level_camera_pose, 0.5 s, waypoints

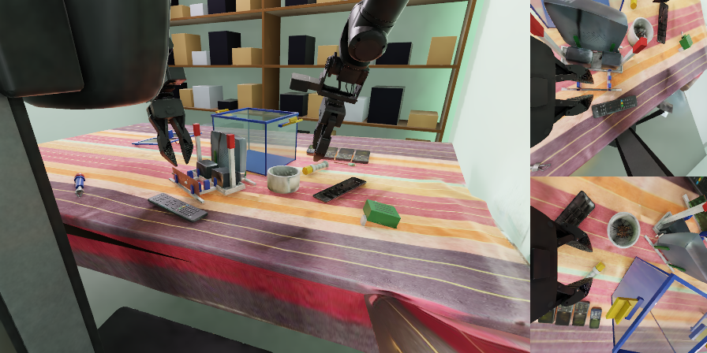R 148 244 784, -20 93 31, 11 -30 95, 63. L -227 239 698, 27 91 -31, -75 0 -66, 26. Camera 321, 0 38 93, 100 0 0
R537561446480593531511470595063 L443560425527591469425500434026

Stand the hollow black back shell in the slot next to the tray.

R547568432490599512457485589064
